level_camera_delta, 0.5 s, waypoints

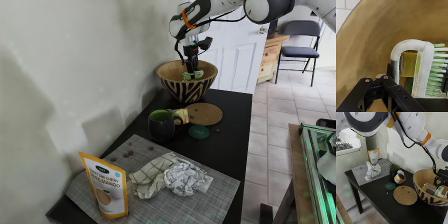R 123 430 1007, 16 99 -5, -34 1 -94, 62. Camera 531, -2 55 84, 100 4 0

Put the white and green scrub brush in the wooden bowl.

R501498499499500499460
